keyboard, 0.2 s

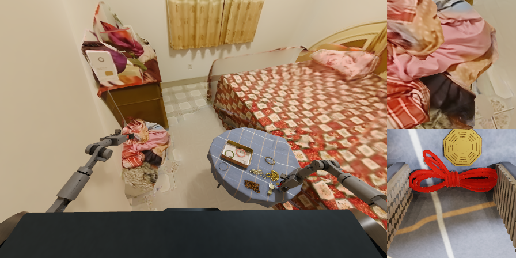R 587 899 270, 0 100 0, 68 0 73, 48. L -447 717 548, -1 66 75, 100 -1 2, 81. Base. Camera 911, 1 76 64, 100 -1 0

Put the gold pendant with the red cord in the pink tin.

R> a5 r18 w1 e1 x45
